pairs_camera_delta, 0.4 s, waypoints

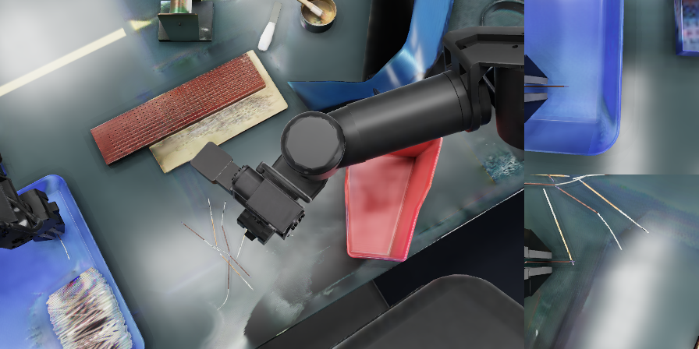R 8 84 822, 0 26 97, 64 -74 20, 9. L -358 93 816, 1 27 96, 85 -51 14, 9. Camera 836, 0 -27 -96

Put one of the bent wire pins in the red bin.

R: position x=+1 y=+5 z=+8 rotation rx=-0.3 ry=+0.1 rz=-0.2 grip=-1 | L: position x=+0 y=+0 z=+0 rotation rx=+0.1 ry=+0.0 rz=-0.1 grip=-1
